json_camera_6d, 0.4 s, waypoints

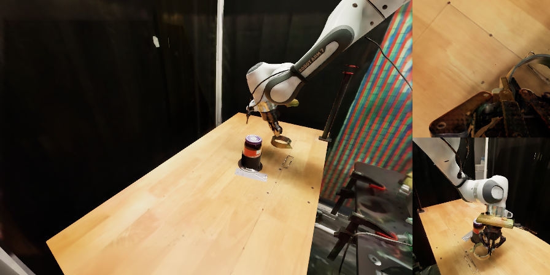R 339 -4 794, 46 76 47, 6 50 -86, 6. Camera 472, -1 -87 -49
{"arm": {"position": [0.339, -0.004, 0.794], "rotation": [0.888, -0.422, -0.185, 0.057, 0.499, -0.865], "gripper": 0.006}}

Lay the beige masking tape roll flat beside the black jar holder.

{"arm": {"position": [0.292, 0.010, 0.867], "rotation": [0.873, -0.461, -0.158, 0.097, 0.483, -0.870], "gripper": 0.000}}
